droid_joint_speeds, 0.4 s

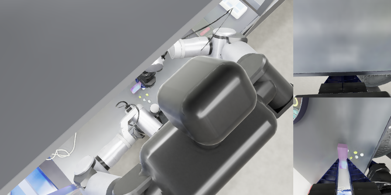R joints -39 -29 42 -103 -47 91 58, 309 -54 51, 0 14 -99, -100 0 0, 25. L joints -37 29 -78 -107 33 85 3, 151 57 -53, 1 1 -100, -1 -100 -1, 2. Camera 75 129 1209, 14 -14 -98, -69 -73 0

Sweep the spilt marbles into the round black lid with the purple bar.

[-0.06, 0.13, 0.06, 0.32, 0.06, -0.16, -0.10, 1.00, 0.03, 0.17, 0.01, -0.11, 0.01, -0.05, 0.03, 1.00]
